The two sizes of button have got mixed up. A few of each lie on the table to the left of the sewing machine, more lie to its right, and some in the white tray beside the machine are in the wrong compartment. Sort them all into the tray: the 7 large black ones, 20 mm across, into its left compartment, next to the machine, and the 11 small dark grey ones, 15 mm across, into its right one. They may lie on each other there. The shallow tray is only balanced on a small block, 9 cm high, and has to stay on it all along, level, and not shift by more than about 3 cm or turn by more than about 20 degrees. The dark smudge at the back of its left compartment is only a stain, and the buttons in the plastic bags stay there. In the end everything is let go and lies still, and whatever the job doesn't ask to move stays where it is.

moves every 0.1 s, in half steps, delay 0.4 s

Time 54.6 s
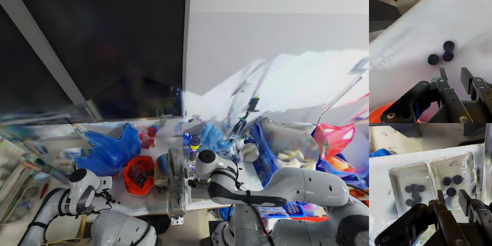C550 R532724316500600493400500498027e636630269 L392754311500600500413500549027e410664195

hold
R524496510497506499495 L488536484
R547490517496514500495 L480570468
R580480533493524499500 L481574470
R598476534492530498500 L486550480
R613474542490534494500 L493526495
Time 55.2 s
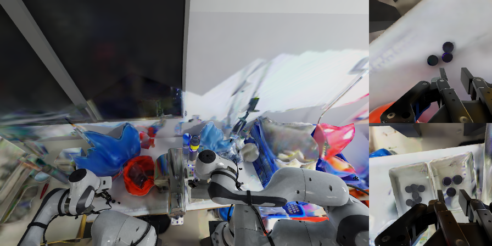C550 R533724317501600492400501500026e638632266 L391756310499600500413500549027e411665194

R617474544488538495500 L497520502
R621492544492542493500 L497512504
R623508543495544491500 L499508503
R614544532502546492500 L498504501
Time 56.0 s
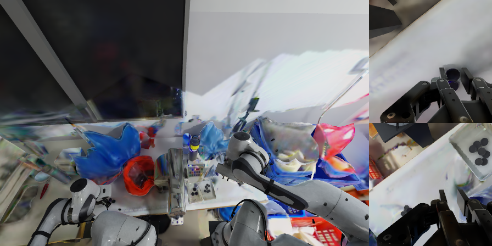C550 R578721332500598482416510553022e637637242 L388769305500600500413500549027e411667193

R601586524514550497500 L498500501500500500482
R588578522512544498500 L500500500500500500482
R578568520511538499500 L502500499500500500482
R555548517508528498500
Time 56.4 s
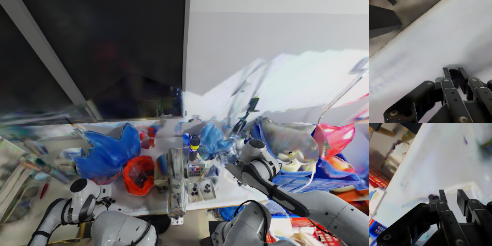C550 R599738337500600491443507582022e633635234 L388769305500600500413500549018e411667193

R545536514506518499500
R520516507502508499500 L503486501e502486503
R508504502 L502474503e504482503
R501496502 L510444517
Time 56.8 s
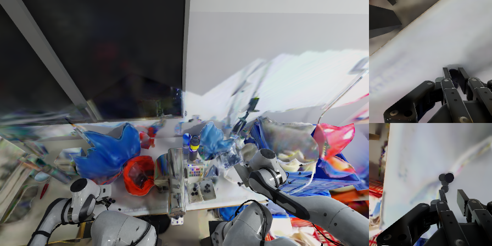C550 R615752340499600499469501595022e631632235 L388769305500600500413500549018e411666193

R504498500 L517428530
R504498500e502504495 L521414534
R504498500e502504495 L519414533
L511446519
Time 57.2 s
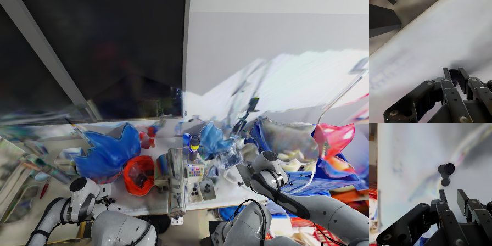C550 R617754341500600500472500596022e632632237 L389764307500600501413499549018e411664194

L503482505
hold
hold
L498496501
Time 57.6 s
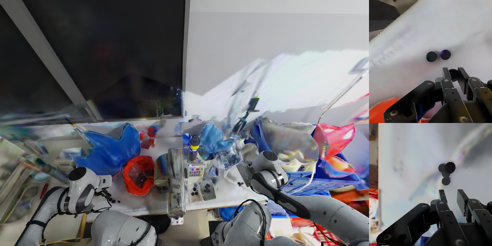C550 R618754341500600500472500596022e632633237 L393749313499600500413499549018e410662195

hold
hold
hold
hold
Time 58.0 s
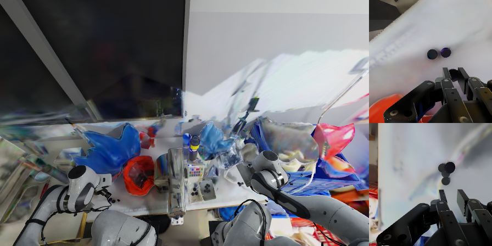C550 R618754341500600500472500596022e632633237 L393749313500600500413500549018e409661196

hold
hold
R498536501 L518484499
R497570499 L534466499497500499490
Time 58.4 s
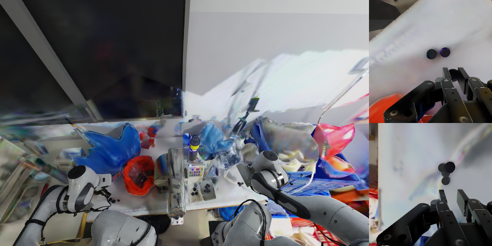C550 R618754341500600500472500596022e633633238 L392749313500600500413500549018e410662195

R497576504 L557442495
R502552508 L568430494496498500490
R505528504 L581418493496498500490
R500520500 L587410492493500499490
R501510502 L593404494494500501490
R499508503 L592404496494500501490
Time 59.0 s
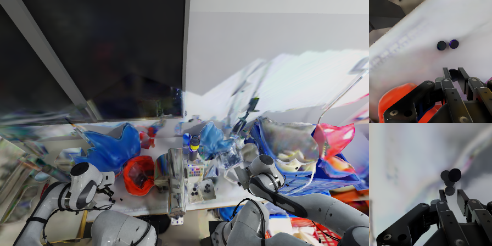C550 R617766341500600500472500596022e637635244 L403739313500600499413501549018e411661195

R499504503 L592406496494498501490
R499504503 L591406495493498499490
R501502502502502499478 L591404495493500499490
R501502502502502499478 L592404496493500499490
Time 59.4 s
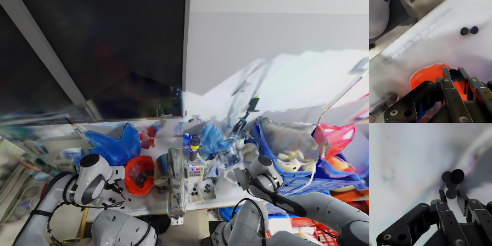C550 R617769341500600500472500596022e638636246 L421720311500600495413502549018e409660197

R498502501500500500481 L592406496e485428554
R500500500500500500486 L594408495494500501490
R500500500500500500486 L598418500495500503490
R500500500500500500486 L603424504496500505490
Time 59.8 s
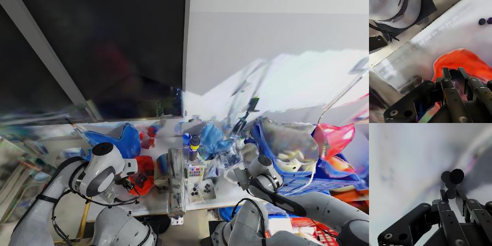C550 R618769341500600500472500596014e639636246 L440701310501600491413505548018e402652205

L616438510497500506490
L620448513499498507490
R500486500 L624464520500498509490
R500474500 L626476521501500511490
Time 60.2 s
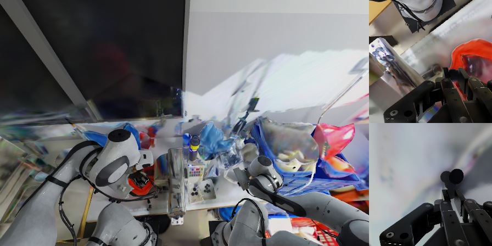C550 R617769341500600500472500596014e639636247 L461684309499599488413505549018e403637217

R501446497 L628488524501500513490
R502428495 L629494526502500515490
R502414495 L628502527503500514490
R502412495 L626508528503500514490
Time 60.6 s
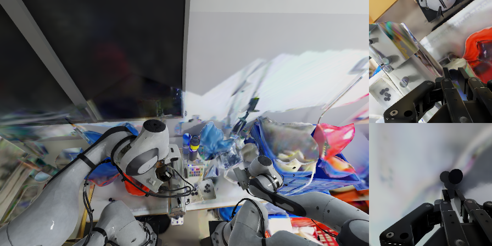C550 R617767342500600500472500596014e637635245 L486676312493599489413499549018e412620232

R498446497 L615536525503500514490
R500482496 L608560524503500517490
L574596518502500515490
L547612515501500513490
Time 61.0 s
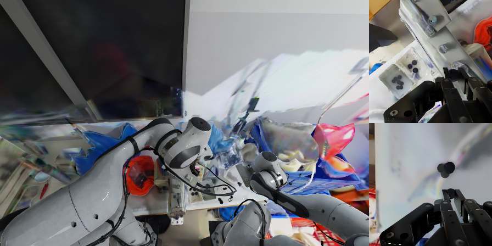C550 R617751341500600500472500596014e631631238 L512676317482598491414489549018e431607248

R504498503 L511626508501500511490
L496630505501500511490
Re508512493 L488630500500500509490
Re508512493 L489630501499500507490
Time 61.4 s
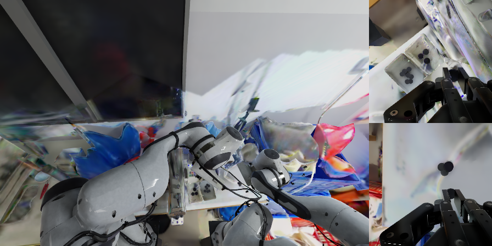C550 R617749341500600500472500596014e629631235 L528694320471595491416479550018e450602261

L490618503499500507490
L490606503501500506490
L493578504501500506490
L495562503
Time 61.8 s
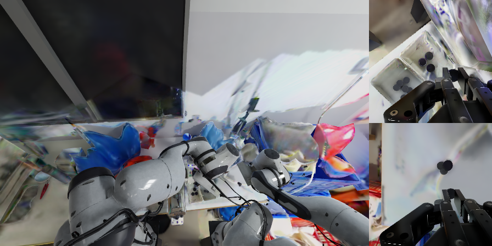C550 R617749341500600500472500596014e630632234 L526721320464593491418473550018e460603268

L499536503
L499522503
L499508503501500502514
L499504503501500502510
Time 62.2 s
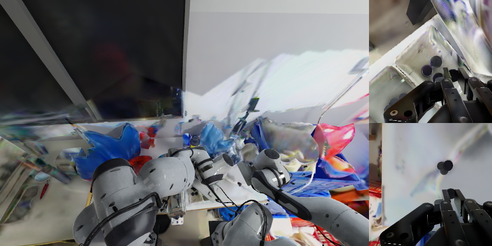C550 R617749341500600500472500596014e630633234 L524738319460591490419470550018e468605274

L501504502501500502509
L501504502
Re506510494 L501492502
Re506510494 L501480502
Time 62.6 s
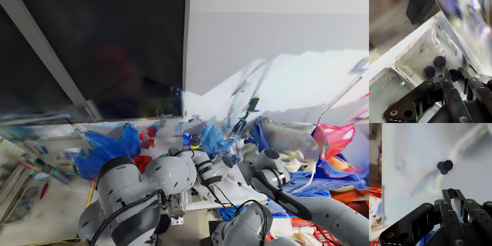C550 R618749341500600500472500596014e630633234 L524740320460591490419470550024e470606276

L505448502
L507426501
L511418499
L508428498
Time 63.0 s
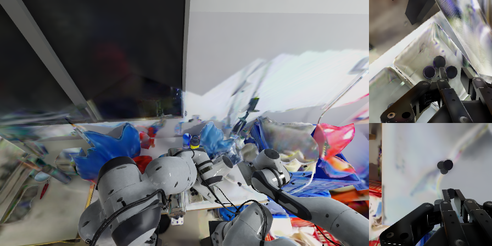C550 R618749341501600500472500596014e630633234 L524739320459591491419469550027e468605275

L505464497
L502492499
L502508499
L503506501
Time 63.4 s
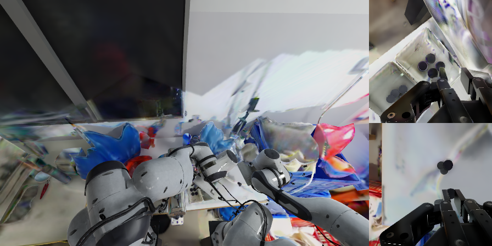C550 R618749341500600500472500596014e631633233 L526723320459591491419469550027e464604271

hold
hold
hold
R484492493498490501490 L503476501501496497500
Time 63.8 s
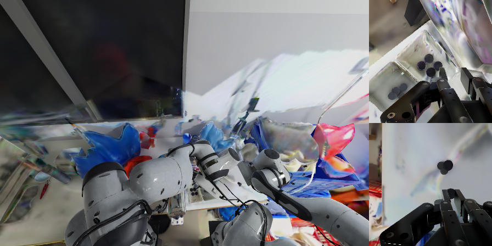C550 R618749341500600500472500596014e631634233 L526722320459591491419469550027e463604270

R470484487496480500490 L504452500503494496500
R450474476492472502490 L504412500502490495500
R442468471489466501490 L506394499501488493500
R429462464488458502490 L510378501502486492500
R423458461488452502490 L510372501502486492500
R420456460487452505490 L499368498502484492500
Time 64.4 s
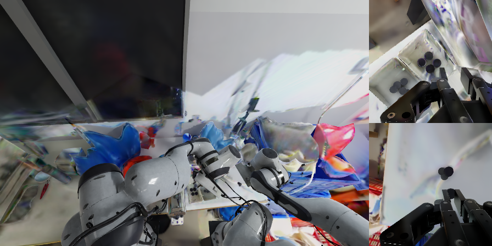C550 R612747339500600497459503591014e631635232 L527713320462592490416471546027e459603268

R421458462488452507490 L487370501500482491500
R417462462488452507490 L448388502498478488500
R410466463489452509490 L420404501499476487500
R399474463492452509490 L388442501497476486500
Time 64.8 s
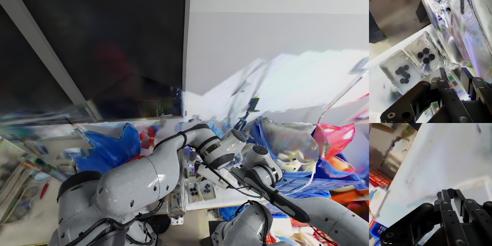C550 R596739332501599489431508572014e633637231 L529687320470595489410476536027e450602262

R393480464494452510490 L376468496498480488500
R384496465498452508490 L369496500496482489500
R381504468502454508490 L368502501497482490500
R390518477504462507490 L367508500495482491500
